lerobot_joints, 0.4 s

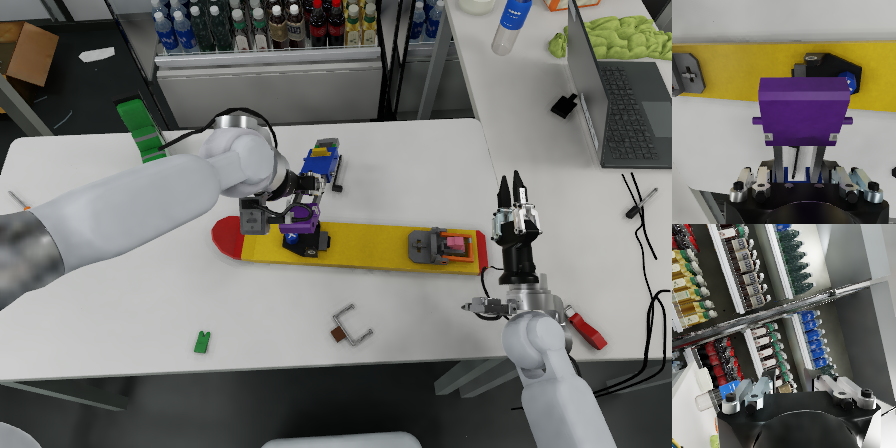R joints -66 64 24 99 -51 -8 17, 609 -289 218, 95 -1 30, -29 -28 92, 32. L joints 129 63 -78 -83 23 -24 24, 636 74 156, 43 -31 -85, 15 95 -27, 48. Camera 168 37 896, 47 -1 -88, -3 -100 0
{"right_j1.pos": -65.6, "right_j2.pos": 63.5, "right_j3.pos": 24.0, "right_j4.pos": 98.6, "right_j5.pos": -50.8, "right_j6.pos": -7.9, "right_j7.pos": 17.0, "right_grip.pos": 35, "left_j1.pos": 129.0, "left_j2.pos": 63.0, "left_j3.pos": -77.6, "left_j4.pos": -83.2, "left_j5.pos": 22.9, "left_j6.pos": -23.8, "left_j7.pos": 23.6, "left_grip.pos": 53}

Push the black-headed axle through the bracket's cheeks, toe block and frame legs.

{"right_j1.pos": -66.4, "right_j2.pos": 64.3, "right_j3.pos": 29.6, "right_j4.pos": 98.3, "right_j5.pos": -39.4, "right_j6.pos": -6.4, "right_j7.pos": 15.2, "right_grip.pos": 34, "left_j1.pos": 130.1, "left_j2.pos": 61.6, "left_j3.pos": -76.9, "left_j4.pos": -84.1, "left_j5.pos": 35.8, "left_j6.pos": -25.9, "left_j7.pos": 12.0, "left_grip.pos": 37}
